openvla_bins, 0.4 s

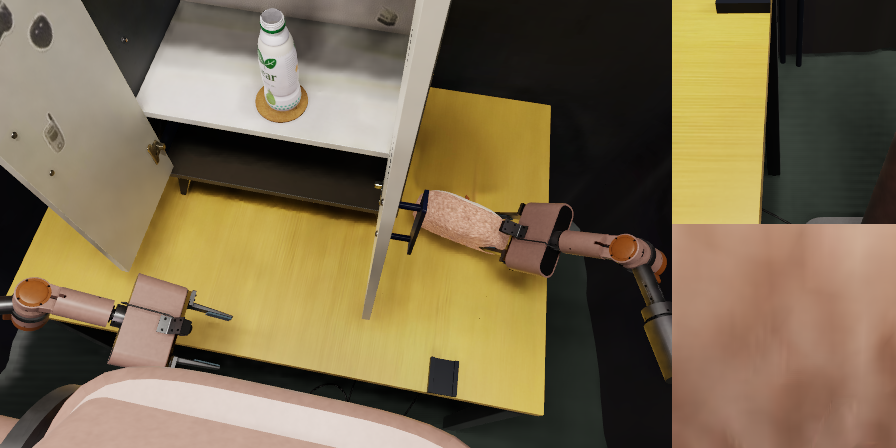R 340 18 1111, -51 -9 86, 39 -91 14, 71. L -202 200 877, 88 32 36, -16 90 -41, 78. Camera 1132, 0 -42 -91

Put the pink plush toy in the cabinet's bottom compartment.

119 200 89 120 111 128 158 130 130 126 127 128 132 255
